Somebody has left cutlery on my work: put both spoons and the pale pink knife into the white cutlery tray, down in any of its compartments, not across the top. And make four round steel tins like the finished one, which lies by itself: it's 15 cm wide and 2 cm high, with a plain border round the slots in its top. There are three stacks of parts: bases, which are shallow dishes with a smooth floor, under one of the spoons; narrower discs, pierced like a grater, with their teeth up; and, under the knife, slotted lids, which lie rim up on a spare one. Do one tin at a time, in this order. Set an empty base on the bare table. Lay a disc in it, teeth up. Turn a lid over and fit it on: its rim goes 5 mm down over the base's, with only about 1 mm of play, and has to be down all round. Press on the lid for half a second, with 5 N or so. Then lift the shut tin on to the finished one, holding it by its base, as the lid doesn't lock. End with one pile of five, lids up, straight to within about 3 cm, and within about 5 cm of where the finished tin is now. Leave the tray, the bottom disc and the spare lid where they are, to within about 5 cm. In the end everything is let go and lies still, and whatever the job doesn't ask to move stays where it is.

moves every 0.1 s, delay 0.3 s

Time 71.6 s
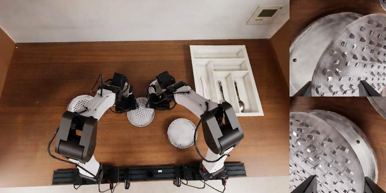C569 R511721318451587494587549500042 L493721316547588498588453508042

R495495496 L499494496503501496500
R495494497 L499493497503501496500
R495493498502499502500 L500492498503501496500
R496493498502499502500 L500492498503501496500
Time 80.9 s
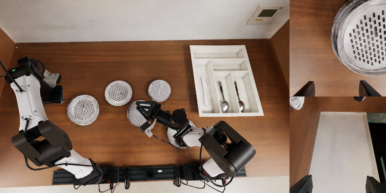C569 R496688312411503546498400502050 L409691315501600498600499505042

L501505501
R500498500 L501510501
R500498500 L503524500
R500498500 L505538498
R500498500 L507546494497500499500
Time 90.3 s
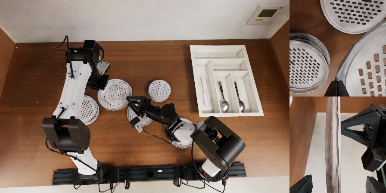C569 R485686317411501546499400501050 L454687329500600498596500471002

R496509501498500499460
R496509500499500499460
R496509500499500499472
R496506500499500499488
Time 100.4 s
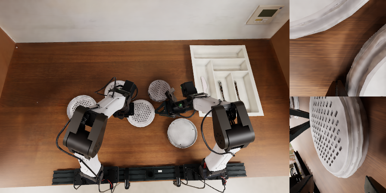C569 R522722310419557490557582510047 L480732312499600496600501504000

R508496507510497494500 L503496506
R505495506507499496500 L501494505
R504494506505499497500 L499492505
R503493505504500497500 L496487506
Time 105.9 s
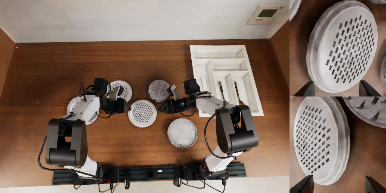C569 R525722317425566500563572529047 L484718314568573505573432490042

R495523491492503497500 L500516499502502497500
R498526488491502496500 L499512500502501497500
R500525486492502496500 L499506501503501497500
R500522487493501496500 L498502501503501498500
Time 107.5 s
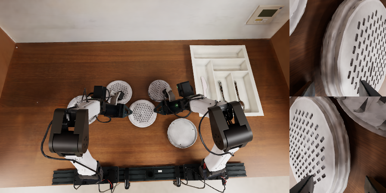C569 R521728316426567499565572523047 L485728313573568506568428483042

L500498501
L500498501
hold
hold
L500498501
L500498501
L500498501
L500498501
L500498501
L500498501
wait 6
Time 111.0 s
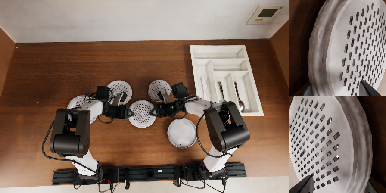C569 R516728312427569495565571527047 L488728311572569503569430481042

R498499497 L504501499
R498499497 L504501499
R499499497 L504501499
R497498497501498501500 L505499499500501498500
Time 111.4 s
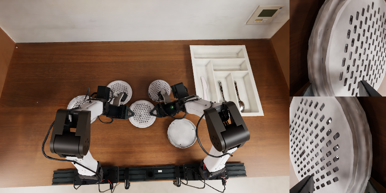C569 R516728312428569495565571527047 L488728311571570503569430480042

R496496498501498502500 L506498500
R493491498501497504500 L509494500501502495500
R490487498502497506500 L511491501501502493500
R488482498502496509500 L512486502502502490500
R486476498502495512500 L514480503502503487500
R485469502503496513500 L514472504504503486500
R485461505504496514500 L514465506505503485500
R484454507505496514500 L514461505506504485500
R484451509505496514500 L515460505505504485500
R485454509505496514500 L515464504505504486500
R486458507505496513500 L516468503504504486500
R486463505504496513500 L516474502503504487500
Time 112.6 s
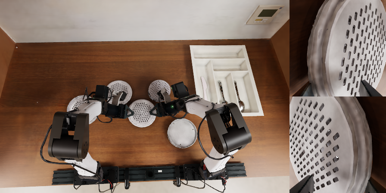C569 R515724313427568495564572527047 L487723311573569504568429480042

R486466504504496513500 L516477502503504487500
R486468504504496513500 L516478502503504487500
R486468504504496513500 L516479501503504487500
R486468504504495513500 L516479502503504487500
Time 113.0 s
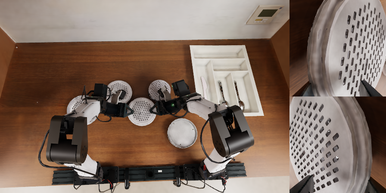C569 R515722313426567496564572528047 L487721312573568505568429479042

R486468504504495513500 L516479501502504487500
R486468504504495513500 L516479501502504487500
R486468504504495513500 L516479502503504487500
R486468504504496512500 L515482501501505487500
R486467504503497511500 L514485500499505487500
R484461504503497511500 L513481503499506487500
R482456504503498510500 L511479505499506488500
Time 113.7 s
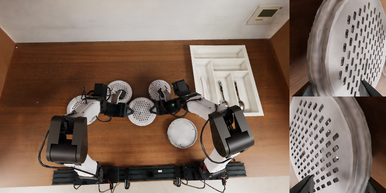C569 R515721313426567496564572528047 L487720312573568504567429479042

R475452508504498510500 L505475510500507488500
R469449512504499510500 L500473514501506488500
R462456517503499510500 L495476520502506488500
R459463518501499509500 L493478524503506488500
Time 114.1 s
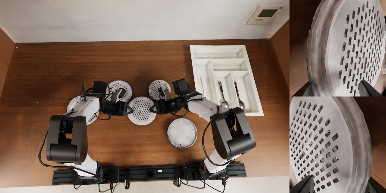C569 R514717314426567497565572525047 L486716312574567500566428480042

R456468519501499508500 L491483525504506489500
R454474519499498508500 L490486525505506489500
R454478517499498508500 L490489526505506490500
R454479517499498508500 L490490527505506489500
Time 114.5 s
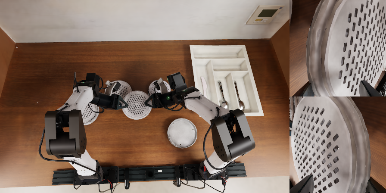C569 R506710322426567502565571525047 L478711319574567497565427480042

R453480516499498508500 L491492527505506489500
R452481517500497508500 L491493527505505489500
R452483516500497507500 L492494527504505489500
R452484515500498507500 L493496526504505489500
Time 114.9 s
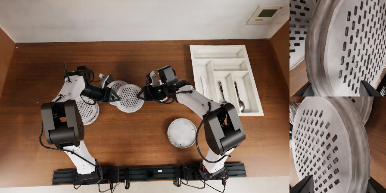C569 R497708330426567505566571523047 L469709327574568495565428478042

R455486511500498507500 L494498526504505489500
R459488508500498507500 L496500525503506489500
R467488502500497507500 L504500519503504489500
R475496495499497506500 L508503515503504489500
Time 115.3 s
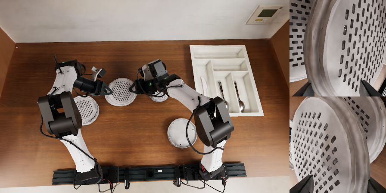C569 R487708338426567508567571521047 L460709334573568493565428475042

R480501489498496506500 L510502512502503490500
R482505487497495505500 L509503512501502490500
R485508484496495504500 L511504509500502490500
R486508483496494504500 L512507507500501491500
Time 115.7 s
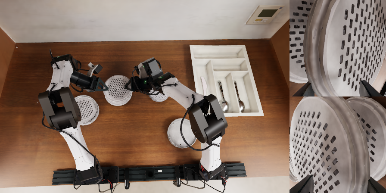C569 R483709341426567511567572519047 L456709339574567491563428471043

R486507484497494504500 L512509506500501491500
R486505486498495504500 L512510506500501491500
R487503486498495504500 L512511506500501491500
R487501486498494504500 L513511503499500491500
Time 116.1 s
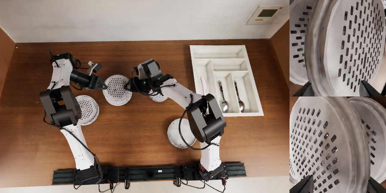C569 R483711340426567510567572517047 L455710340574567490561427469043

R487498488498494504500 L514510501498500491500
R487497489499494505500 L514511500498500492500
R487497489499494505500 L514511500497500491500
R487497489499494505500 L514510499497500491500
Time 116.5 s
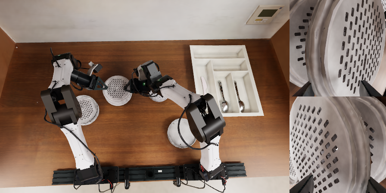C569 R483713339427567510568572516047 L455712341574566490561427468043

R488497489499494505500 L514509499496499491500
R487496489499494505500 L514507499497499492500
R487496490499494505500 L514507499497499492500
R487496489499494505500 L514507499497499492500
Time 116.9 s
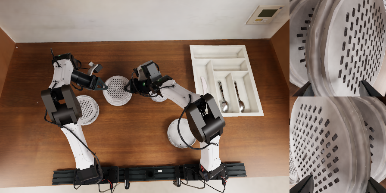C569 R483713339427567510568572516047 L455713341574566489560427467043

R488496490499494505500 L515506499496499492500
R488496490499494505500 L515506498496499491500
R487495490499494505500 L515506498496499491500
R487495490499494505500 L515506498496499491500
R486493490500494506500 L516506498496499491500
R485492490500493506500 L517506498496499491500
R482487493501493507500 L517506501496499491500
R480482497502493508500 L517506504496498492500
R480486499502493508500 L517510505496498492500
R481490500501493508500 L517514507496498492500
R483499495500493507500 L518520501494498492500
R486507490498493506500 L518524496492499491500
R487507490499493507500 L519523493492499491500
R487507489499493507500 L519524493492499491500
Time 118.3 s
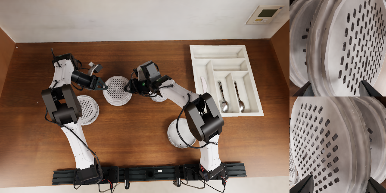C569 R482716340427567509568572516047 L454716342574567490561428467043

R487505490499493506500 L519521493493499491500
R487502490499493506500 L520519494494498491500
R487499491500493507500 L519516494494498491500
R487497491500493507500 L519513494493499491500
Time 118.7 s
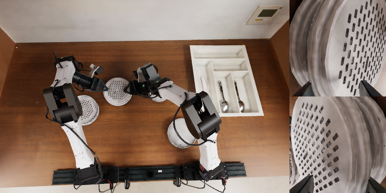C569 R482720339427567509568572515047 L454721342574567489561427468043

R487495490499493506500 L520510494493499491500
R488495490499493506500 L520510494494499491500
R490497492499494505500 L517511494494499492500
R493500493499495504500 L515513493493499493500
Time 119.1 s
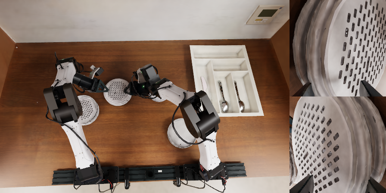C569 R482722340427567509568572516047 L454723342574567489561428468043

R501506497499498502500 L506514496495499496500
R508511500499500499500 L496515498497499499500
R513508502 L490516499497499500500
R518505504500502498500 L484517499497500501500
R521506502 L482513501498500501500
R521506499500501499500 L482510501499500500500
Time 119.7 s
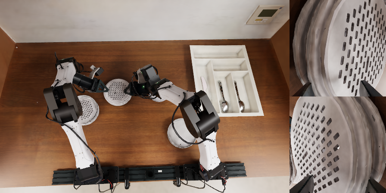C569 R482722339426567509568572516047 L454723342573567489561428468043

R524499500 L480504501
R525491502502500500500 L479501501
R523476506503501501500 L479496501500500500500
R522468507504501501500 L480493501
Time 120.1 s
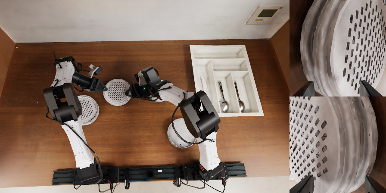C569 R485726336427569505569571513047 L452721343573567489561428467043

R517469507504501501500 L484494500
R515475506504500501500 L487498501
R513484506503501500500 L490506499
R512488508504501500500 L490509498
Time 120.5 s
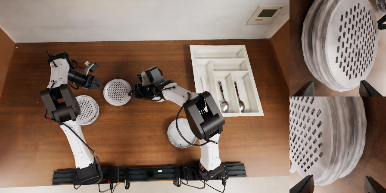C569 R488721335427568505568572513047 L448714344574567490561428466043

R512488510504501500500 L491512497
R511488510504502500500 L491512497
R511487510504502501500 L491512498
R511487511504502501500 L491512497
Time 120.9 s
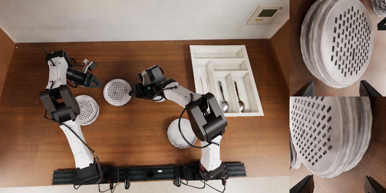C569 R489720334427569504568572514047 L448713345573567491561429465043

R509489509504501501500 L492511498
R505495504 L495507498
R502499500 L498503500
hold
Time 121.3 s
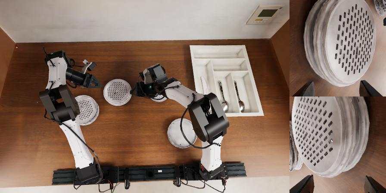C569 R491717337427568507568572515047 L446715344574567490561428467043

hold
hold
hold
hold
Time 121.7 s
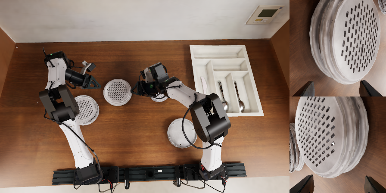C569 R491716337427568507568572516047 L445716344573567490561428467043

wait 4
R504499496499501498500
R507497491498501496500
R517492481497503491500
R524488474497504487500
R531485466497504482493
R534485464498504480493
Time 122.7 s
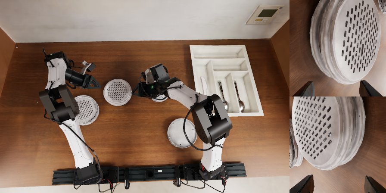C569 R494716333429571504571570512047 L445716344573567489561428467043

R537487462499503477500
R536488460499502476500
R537489458500501474500
R540488458501501473500
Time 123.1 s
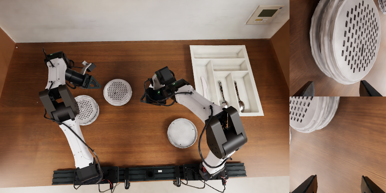C569 R507708319445583500583555503041 L445716344573567489561428467042

R538490461502501474500
R536491467503502476500
R532493472503502477500
R530494474503502478500
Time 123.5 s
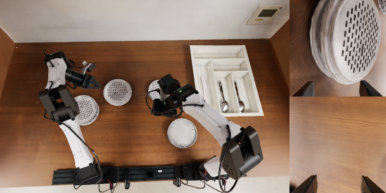C569 R520702301468595495595532503041 L445716344573567489561428467042

R527495478503501481500
R525496481504501482500
R519498488504501486500
R513500493503501489500
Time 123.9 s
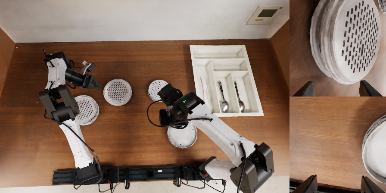C569 R529697290486599495599514504041 L445716344573567489561428467042

R508502499503502492500
R504504501502501494500
R502504502502501495500
R502504501501501495500
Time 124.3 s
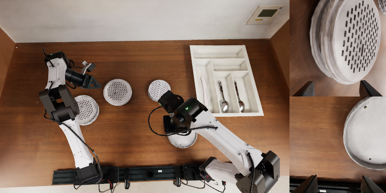C569 R534695286495600497600505505041 L445716344573567489561428467042

R502504501501501495500
R501504501501501496500
R501504501500501496500
R501504501500501497500
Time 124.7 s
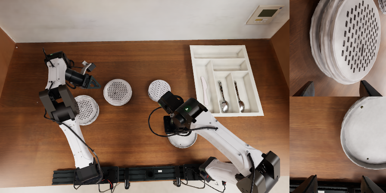C569 R534696286497600498600503504041 L445716344573567489561428467042

R500503501
hold
hold
hold
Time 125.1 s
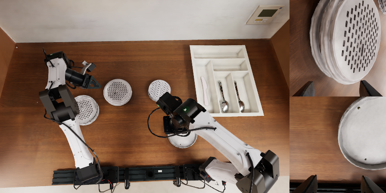C569 R535696286500600499600500503041 L445716344573567489561428467042

hold
hold
R499504500
R499509501
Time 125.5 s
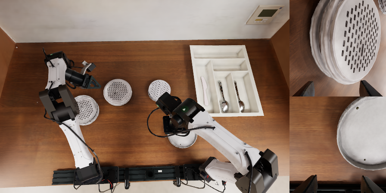C569 R535697286500600498600500503041 L445716344573567489561428467042

R501524500
R500536500
R502529498
R503530498
R501530501
R503530499
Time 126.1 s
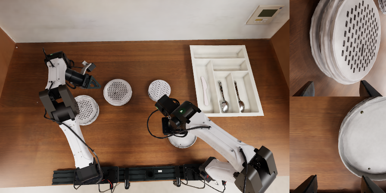C569 R535706286501600498600499503041 L445716344573567489561428467042

R504526498
R502522499
R502520499
R503517499
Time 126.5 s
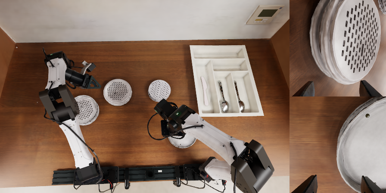C569 R534715286501600498600500503041 L445716344573567489561428467042

R502511500
R502509500
R501509501
R502511500
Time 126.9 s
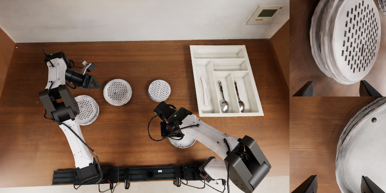C569 R535720285501600498600499503041 L445716344573567489561428467042

R502511500
R502509500
R502507500
R502506500
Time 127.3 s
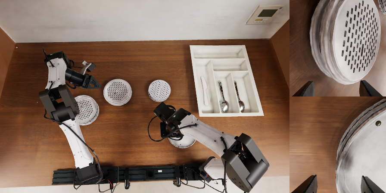C569 R535723286501600498600499503041 L445716344573567489561428467042

R502505500
R502503501
R501502501
R501502501
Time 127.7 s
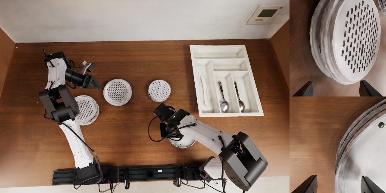C569 R535725285501600498600499503041 L445716344573567489561428467042

R501502501
R502502500
hold
hold
hold
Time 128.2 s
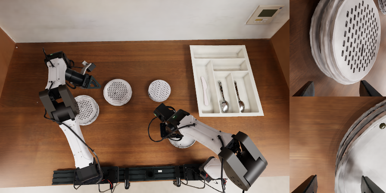C569 R535725285501600498600499503041 L445716344573567489561428467042

hold
R500500500500499500460
R500500500500499500460
R498499499499500501485
R498499499
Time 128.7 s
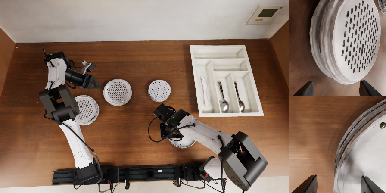C569 R535725286502600499600498504015 L445716344573567489561428467042

R498499499
R498499499
R498494499
R498490499
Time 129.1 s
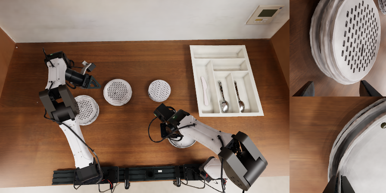C569 R535725286502600499600498504004 L445716344573567489561428467042

R488484505
R477478513
R464481522504500503497
R458488521503501502497
R460494518
R460495518
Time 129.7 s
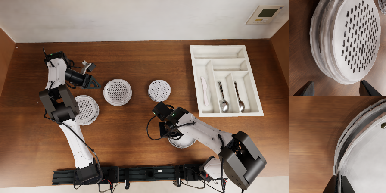C569 R531721288501600497600499505004 L445716344573567489561428467042

R458494519502502501497
R456495520502502501497
R466495515502502501497
R466496514502502501497
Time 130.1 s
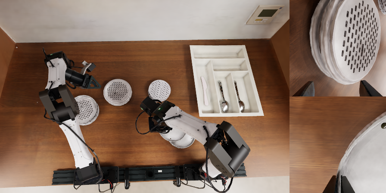C569 R519722293501600497600499506004 L445716344573567489561428467042

R463495515502502500497
R456496518503502501497
R456497519503502501497
R456498519502502501497
